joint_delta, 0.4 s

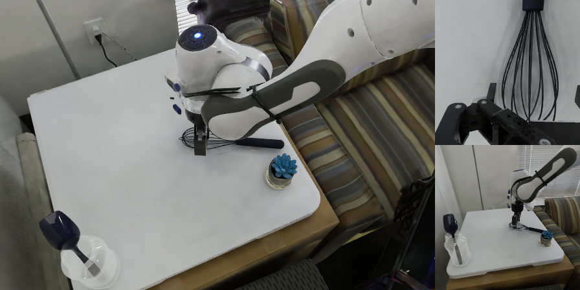R joints -11 61 20 -78 -23 135 -15, 713 57 36, -2 2 -100, -49 87 3, 88. Camera 428 435 875, 26 -40 -88, -84 -54 0

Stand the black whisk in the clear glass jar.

R509518488515489511505500
